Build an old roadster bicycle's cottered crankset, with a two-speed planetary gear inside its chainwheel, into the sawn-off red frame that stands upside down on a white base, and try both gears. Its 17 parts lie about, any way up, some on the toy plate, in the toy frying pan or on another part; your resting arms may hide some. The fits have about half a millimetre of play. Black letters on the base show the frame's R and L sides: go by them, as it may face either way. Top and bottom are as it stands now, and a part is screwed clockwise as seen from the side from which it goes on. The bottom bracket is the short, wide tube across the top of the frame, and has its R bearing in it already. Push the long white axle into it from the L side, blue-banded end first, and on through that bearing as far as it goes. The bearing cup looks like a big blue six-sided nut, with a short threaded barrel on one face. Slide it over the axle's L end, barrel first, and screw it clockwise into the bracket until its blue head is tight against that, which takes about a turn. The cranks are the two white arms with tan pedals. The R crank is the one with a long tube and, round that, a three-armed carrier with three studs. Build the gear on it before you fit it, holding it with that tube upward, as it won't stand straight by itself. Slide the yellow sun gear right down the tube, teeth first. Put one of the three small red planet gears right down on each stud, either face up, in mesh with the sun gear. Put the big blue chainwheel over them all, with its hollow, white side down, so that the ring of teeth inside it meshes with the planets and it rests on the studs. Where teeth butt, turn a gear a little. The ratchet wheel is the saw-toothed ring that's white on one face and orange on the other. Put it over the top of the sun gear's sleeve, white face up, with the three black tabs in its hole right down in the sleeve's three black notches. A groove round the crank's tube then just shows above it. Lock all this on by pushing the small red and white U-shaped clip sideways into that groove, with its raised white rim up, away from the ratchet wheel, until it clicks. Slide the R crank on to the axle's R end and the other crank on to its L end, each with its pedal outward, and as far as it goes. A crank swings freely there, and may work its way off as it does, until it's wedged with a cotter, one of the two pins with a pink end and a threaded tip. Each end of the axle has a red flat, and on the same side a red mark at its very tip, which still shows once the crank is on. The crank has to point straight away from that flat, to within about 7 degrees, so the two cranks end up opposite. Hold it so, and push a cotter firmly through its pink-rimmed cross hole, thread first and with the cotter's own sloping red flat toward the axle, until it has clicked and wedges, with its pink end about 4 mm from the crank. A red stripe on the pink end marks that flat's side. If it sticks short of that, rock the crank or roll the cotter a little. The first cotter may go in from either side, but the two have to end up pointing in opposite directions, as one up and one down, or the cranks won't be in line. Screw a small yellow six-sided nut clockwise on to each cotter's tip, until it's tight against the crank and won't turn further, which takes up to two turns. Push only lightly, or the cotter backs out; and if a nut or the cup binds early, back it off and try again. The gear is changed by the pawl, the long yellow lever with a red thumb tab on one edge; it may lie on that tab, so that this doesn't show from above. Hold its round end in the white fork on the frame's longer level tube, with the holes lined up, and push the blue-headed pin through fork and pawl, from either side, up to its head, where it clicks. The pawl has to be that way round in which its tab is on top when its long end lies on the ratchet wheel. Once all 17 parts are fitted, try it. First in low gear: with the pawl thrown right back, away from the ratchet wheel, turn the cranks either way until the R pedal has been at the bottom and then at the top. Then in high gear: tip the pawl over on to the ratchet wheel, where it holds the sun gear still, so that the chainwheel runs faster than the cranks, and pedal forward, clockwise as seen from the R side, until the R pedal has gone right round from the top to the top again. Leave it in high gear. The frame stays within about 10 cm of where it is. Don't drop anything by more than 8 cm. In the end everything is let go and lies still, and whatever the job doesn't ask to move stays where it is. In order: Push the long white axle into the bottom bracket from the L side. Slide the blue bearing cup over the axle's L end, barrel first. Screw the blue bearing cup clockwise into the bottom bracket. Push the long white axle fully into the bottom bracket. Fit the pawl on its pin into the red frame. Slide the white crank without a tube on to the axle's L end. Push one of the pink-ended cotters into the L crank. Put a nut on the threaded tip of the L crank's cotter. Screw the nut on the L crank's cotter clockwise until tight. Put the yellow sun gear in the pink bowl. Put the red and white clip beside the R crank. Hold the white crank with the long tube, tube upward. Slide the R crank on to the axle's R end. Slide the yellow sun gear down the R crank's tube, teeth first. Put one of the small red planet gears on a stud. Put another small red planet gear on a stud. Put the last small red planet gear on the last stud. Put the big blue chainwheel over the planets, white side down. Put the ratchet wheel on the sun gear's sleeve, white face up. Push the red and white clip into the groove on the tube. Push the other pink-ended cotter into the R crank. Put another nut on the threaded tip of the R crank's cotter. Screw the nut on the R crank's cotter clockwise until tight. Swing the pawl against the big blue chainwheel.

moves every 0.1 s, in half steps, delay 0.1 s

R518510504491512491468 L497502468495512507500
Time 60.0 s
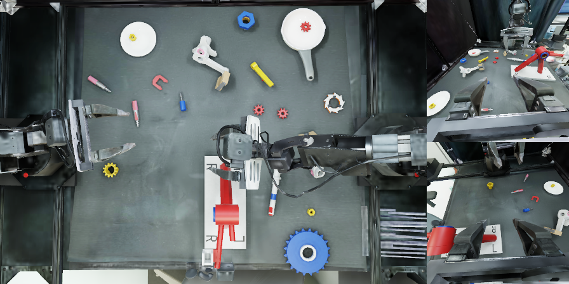C587 R497671253418557500505508600062 L454666266596523515516495401062

R535520507483524484468 L495504437489524514500
R556530510473538473481 L493502396488538529500
R567530509466546468500 L494494376489546537500
R574534510460550464500 L489492367497546548500
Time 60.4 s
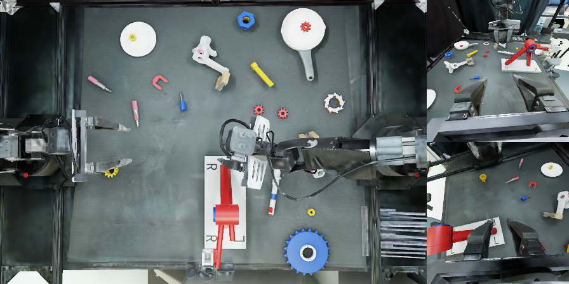C587 R504676254426567506522516596031 L452669255593536499503489401062

R573536508460550464500 L489492367504544556500
R573536508459550463500 L488494374522540558500
R570534510459550463500 L488492378531536556500
R565530514457550463500 L491490397531526545500
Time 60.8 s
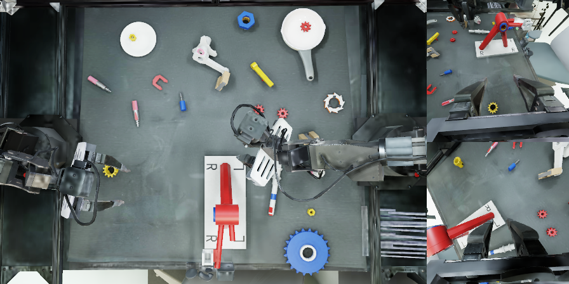C587 R517683254446584507553528580031 L449670231571567478481488403062

R561526514457550463500 L494488418530518534500
R557524512455550464500 L503486453519508515500
R552522510456550466500 L505486479509504504500
R547522510454550467500 L508484494
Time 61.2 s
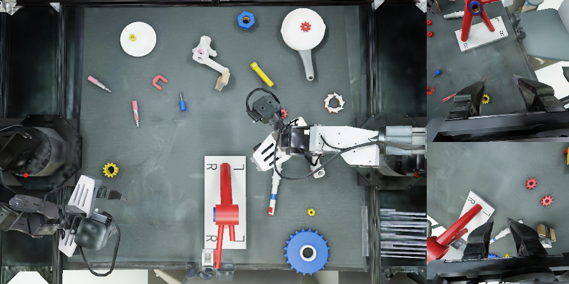C587 R529689256468595496580529552031 L447671219553583483472499404062

R543520510454548467500 L509484496
R543520510453550468500 L509484496
R540518509453550468500 L509484496
R538518508453548468500 L507488496
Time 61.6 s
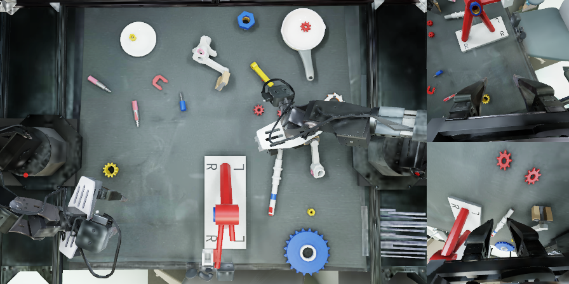C587 R538694257485596477596520520031 L447670218553583484472499404062

R537518506452546471500 L504492498
R530512505459540476500 L502496499
R526510503466534481500
R518506500480520488500
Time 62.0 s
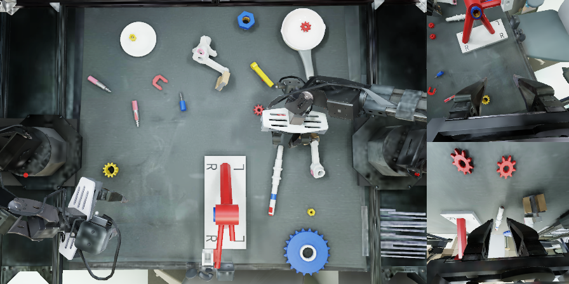C587 R544696258492589456600505492031 L448669218554582483472499404062

R509502500490510494500
R504502498495504498500
R504502500
R505502502
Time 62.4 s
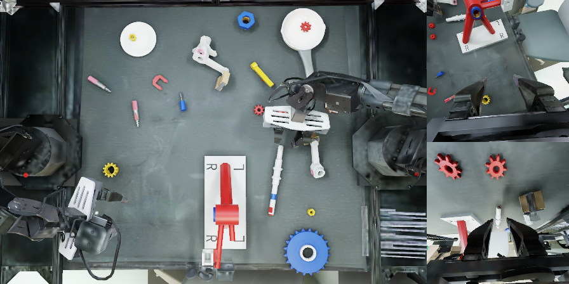C587 R545697257492587451599501486031 L448669218554582483472499404062

R504500503
hold
hold
hold
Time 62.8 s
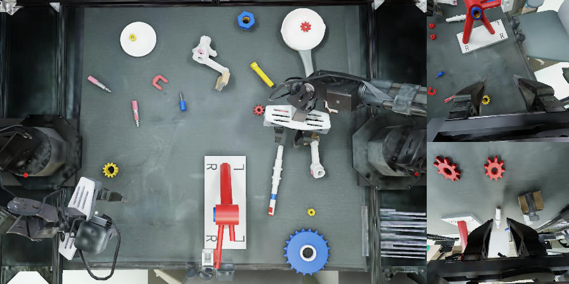C587 R545697258492587451599501485031 L448669218554582483472499404062

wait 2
R499500494510500497500
R496500488516502496500
R495498482522500495500
R496496484515498499500
R497494486516498501500
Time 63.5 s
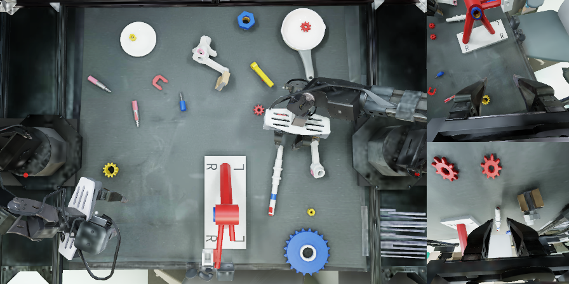C587 R546697256494590458598498483031 L448669218554582483472499404062

R496494488518500500500
R494494487518500500500
R496494488512498501500
R497496495505498502500
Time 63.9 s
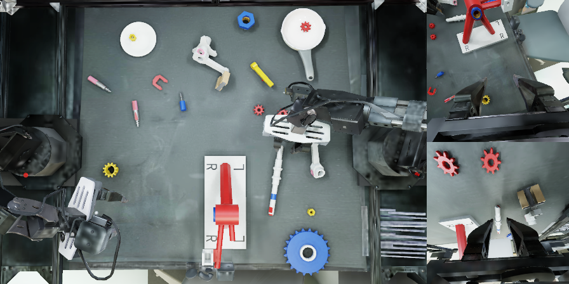C587 R545697254495594466598499482031 L448669218554582483472499404062

R496496497
R496496497
R497496499
R497498499
hold
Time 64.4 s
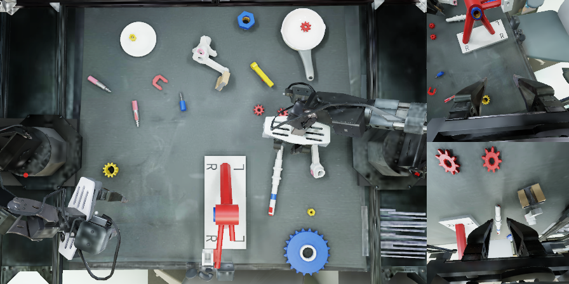C587 R545697254495594467598500482031 L448669218554582483472499404062

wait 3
R501502497503500510500
R502504499505502520500
R501508497509502531500
R503510496509502536500
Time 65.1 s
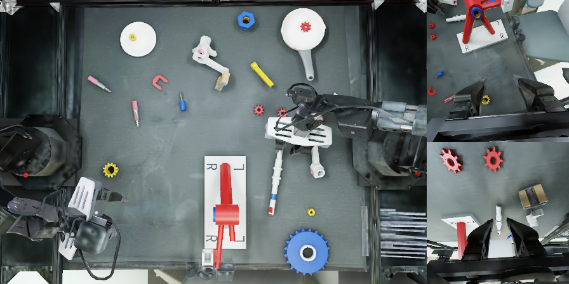C587 R545697254487594470598508482031 L448669218554582483472499404062

R503512496509502540500
R505512497509502540500
R506514499509504540500
R505514502509506540500
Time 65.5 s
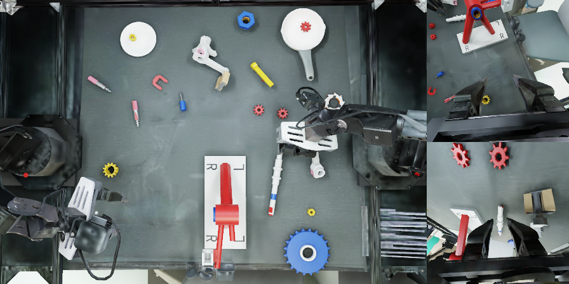C587 R545699253464589474593534485031 L448669218554582483472499404062

R505514502508508538500
R506514504507510537500
R505514502501510529500
R505512506500512522500
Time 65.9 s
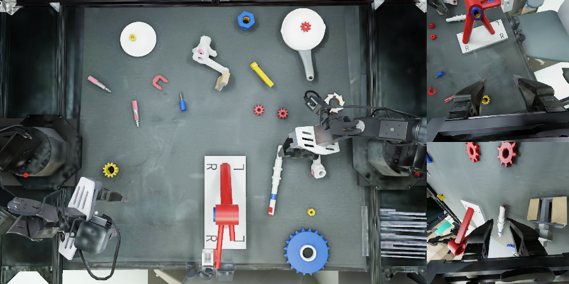C587 R545700252442578479581558490030 L448669218554582483472499404062

R506514508501514524500
R503520505501512520500
R497526504498512514500
R500500500500500500500
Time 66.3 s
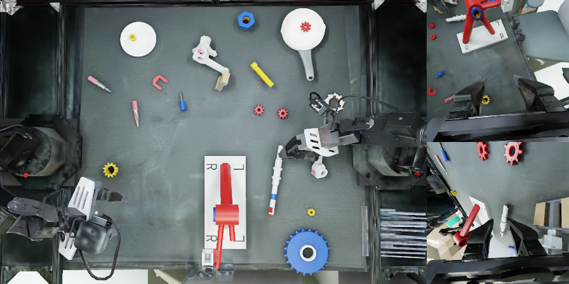C587 R544698251431569481572569491030 L448669218554582483472499404062

R500500500500500500500
R499496503
R496500500
hold
